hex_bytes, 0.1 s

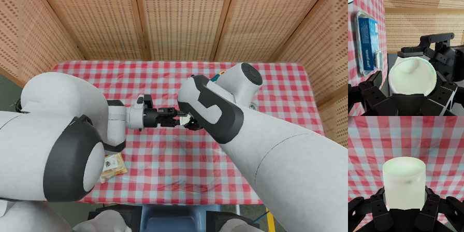R 44 690 270, -43 90 1, -2 0 -100, 58. L 35 689 266, 100 0 -1, 0 -100 0, 85. Camera 878, -1 93 37, 100 1 0

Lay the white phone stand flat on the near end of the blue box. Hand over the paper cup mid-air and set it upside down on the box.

81B7FD7F58008008005278007FD74A80080080000B
